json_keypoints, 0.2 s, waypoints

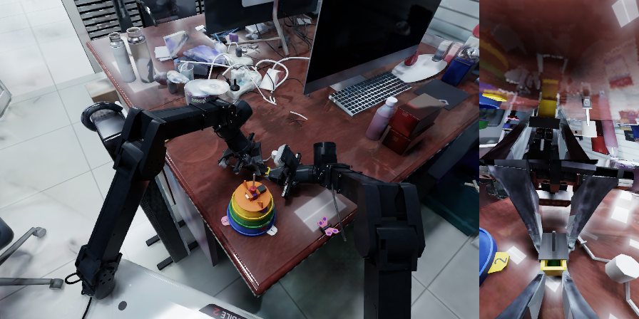R 456 26 11, 2 90 -44, 100 -1 3, 21. L 454 64 29, 0 -60 -80, 100 4 -3, 33. Camera -43 -61 654, 61 24 -75, 36 -93 0
{"right": {"points": [453.6, -82.4, 62.9, 435.1, 25.7, 9.9, 476.4, 25.4, 11.1]}, "left": {"points": [454.5, 136.7, 124.4, 480.8, 65.5, 27.8, 428.2, 63.5, 29.3]}}

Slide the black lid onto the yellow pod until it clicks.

{"right": {"points": [454.6, -82.3, 61.0, 446.6, 24.8, 6.5, 466.6, 24.7, 7.0]}, "left": {"points": [456.5, 117.2, 123.5, 466.2, 44.6, 27.9, 445.6, 44.0, 28.4]}}
